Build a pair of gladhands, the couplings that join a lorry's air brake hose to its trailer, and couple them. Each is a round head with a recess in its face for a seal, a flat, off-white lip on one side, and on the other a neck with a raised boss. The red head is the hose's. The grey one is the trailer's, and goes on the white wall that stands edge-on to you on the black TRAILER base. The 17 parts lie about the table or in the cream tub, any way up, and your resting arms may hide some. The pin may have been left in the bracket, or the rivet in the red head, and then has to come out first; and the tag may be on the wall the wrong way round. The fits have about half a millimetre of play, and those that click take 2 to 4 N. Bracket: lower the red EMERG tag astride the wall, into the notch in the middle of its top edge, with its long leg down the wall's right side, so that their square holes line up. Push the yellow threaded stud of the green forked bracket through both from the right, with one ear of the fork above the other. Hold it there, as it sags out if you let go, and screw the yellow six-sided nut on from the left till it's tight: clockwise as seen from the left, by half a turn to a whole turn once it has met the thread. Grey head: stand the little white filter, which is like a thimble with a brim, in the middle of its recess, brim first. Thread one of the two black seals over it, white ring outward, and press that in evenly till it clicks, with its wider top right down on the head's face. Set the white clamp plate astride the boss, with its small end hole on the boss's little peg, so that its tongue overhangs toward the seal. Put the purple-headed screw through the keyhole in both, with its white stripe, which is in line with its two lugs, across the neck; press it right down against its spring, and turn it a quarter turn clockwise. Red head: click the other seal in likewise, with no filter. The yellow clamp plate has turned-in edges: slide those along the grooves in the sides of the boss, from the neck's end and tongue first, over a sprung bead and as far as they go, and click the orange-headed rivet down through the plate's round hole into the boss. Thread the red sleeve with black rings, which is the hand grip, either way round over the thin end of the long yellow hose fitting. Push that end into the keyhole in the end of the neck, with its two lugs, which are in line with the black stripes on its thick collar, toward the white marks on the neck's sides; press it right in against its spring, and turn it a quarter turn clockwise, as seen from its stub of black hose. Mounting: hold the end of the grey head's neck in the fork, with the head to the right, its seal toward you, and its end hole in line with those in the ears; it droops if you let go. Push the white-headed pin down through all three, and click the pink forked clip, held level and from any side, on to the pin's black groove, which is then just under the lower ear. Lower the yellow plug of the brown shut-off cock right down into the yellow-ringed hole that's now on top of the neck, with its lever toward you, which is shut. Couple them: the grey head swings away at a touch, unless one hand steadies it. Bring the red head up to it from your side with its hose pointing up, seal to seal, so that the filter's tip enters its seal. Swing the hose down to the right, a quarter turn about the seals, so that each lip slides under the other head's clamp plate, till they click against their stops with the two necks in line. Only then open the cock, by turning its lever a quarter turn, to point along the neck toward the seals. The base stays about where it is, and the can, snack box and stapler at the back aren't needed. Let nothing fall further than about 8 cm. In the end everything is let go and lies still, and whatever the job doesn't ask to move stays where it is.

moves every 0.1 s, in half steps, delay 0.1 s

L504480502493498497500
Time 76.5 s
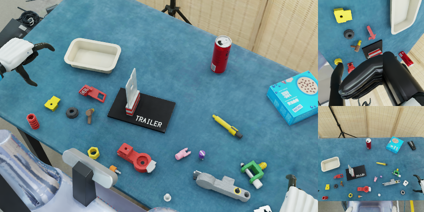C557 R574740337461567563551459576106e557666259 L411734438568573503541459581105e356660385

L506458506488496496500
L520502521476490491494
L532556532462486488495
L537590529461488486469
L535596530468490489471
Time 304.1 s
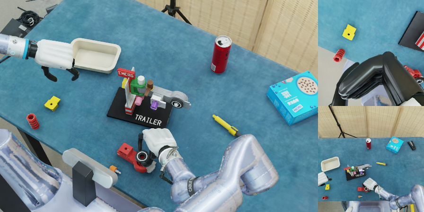C557 R487770382431571485478500598042e546676328 L425742434503595471600498504044e371651399

L480502533480496503500
L489504516491498501500
L498504504
L502500499
hold
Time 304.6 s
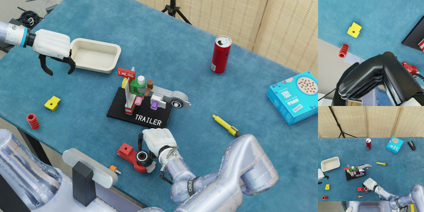C557 R487770382431571485478500598042e546677328 L422742439503591458600500508045e376658403

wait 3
R500502500
R500506500504500502490
R500510500
R501512497
R499510498
R502510499
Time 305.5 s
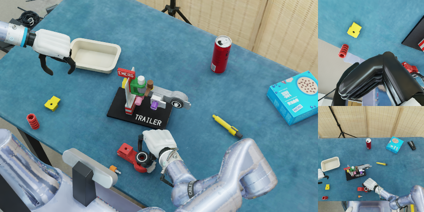C557 R487772382431570486478498598042e546679327 L422742439503591458600500508045e376658403

R502510499
R502512499
R499512498
R499512498
R499508498
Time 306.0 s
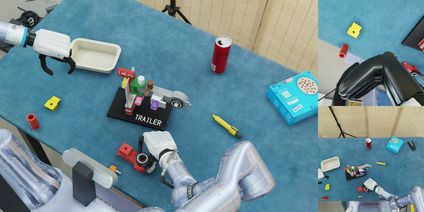C557 R487774382430570486478498598042e545681327 L422742439503591458600500508045e376658403

R501504497
R501504497
R501504497
R501502497
R501502497
R501502497
hold
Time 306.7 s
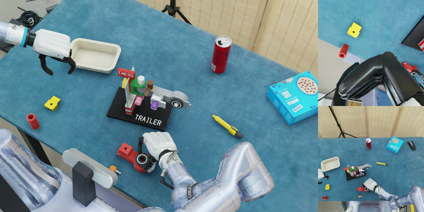C557 R486775382430570486478498598042e545682327 L422742439503591458600500508045e376658403

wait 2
R500500500500500500514
R500500500
R503500501500500500519
R503498501500500500512
R501498502500500500507
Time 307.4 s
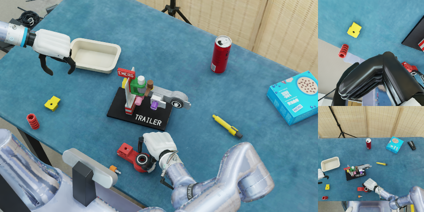C557 R487775381430570486478498598049e546681327 L422742439503591458600500508045e376657403

R501500502500500500505
R500500500500500500505
hold
R500470500 L497478499501490502500
R500440500 L493456500503482501500
R525416491 L480476503507460503500
R549410477 L471510499509444506500
